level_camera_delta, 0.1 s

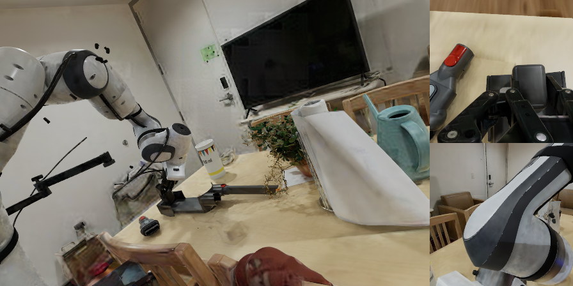R -374 355 1067, -59 69 40, 57 1 82, 36. Camera 433, -9 22 97, 92 39 0

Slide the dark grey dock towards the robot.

R505489483499519498465
